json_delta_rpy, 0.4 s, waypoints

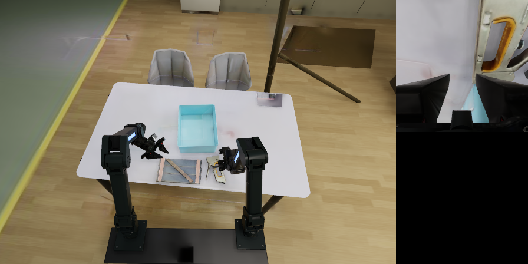R 372 -198 57, 48 8 -87, -17 99 -1, 33. L 366 147 201, -8 -66 -75, -28 74 -62, 42. Camera -152 -27 1216, 54 -1 -84, -1 -100 0

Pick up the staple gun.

{"right": {"position": {"x": -11.3, "y": 25.3, "z": -14.5}, "rotation": {"roll": 0.4, "pitch": -0.3, "yaw": -0.1}, "grip": 0.39}, "left": {"position": {"x": 0.0, "y": -0.1, "z": 0.2}}}
